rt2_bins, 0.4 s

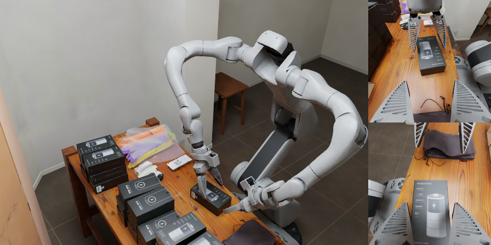R 349 47 86, -8 41 -91, 98 19 0, 109. L 344 204 117, 1 -64 -77, -100 -1 0, 110. Base. Head 0 49. Camera 1180 1017 1353, -47 -68 -56, -83 56 0

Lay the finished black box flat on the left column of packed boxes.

0 128 129 122 129 128 128 21 128 128 128 128 128 128 18 128 128 128 128 128
